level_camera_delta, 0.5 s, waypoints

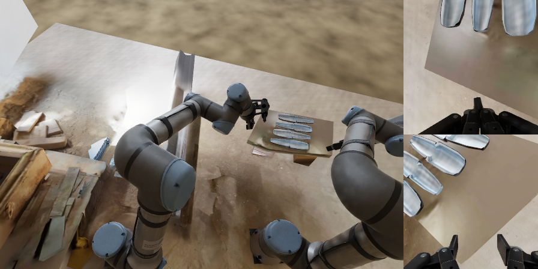R 617 860 536, -47 86 17, 82 36 45, 59. L 271 867 676, 40 89 23, -7 28 -96, 1. Camera 1063, 2 82 57, 100 -3 0

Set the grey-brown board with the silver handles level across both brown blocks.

R518458494500500500501 L480458506500499500499
